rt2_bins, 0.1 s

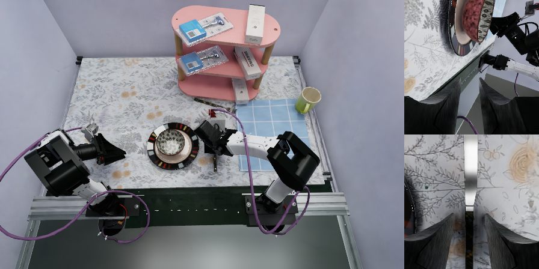R 245 -92 18, 57 0 -82, 1 -100 0, 40. L 179 270 101, 39 -82 -41, 19 -36 91, 24. Camera -186 -13 970, 46 -3 -89, -2 -100 2

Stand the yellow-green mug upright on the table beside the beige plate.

0 128 127 131 127 128 128 137 128 128 128 128 128 128 188
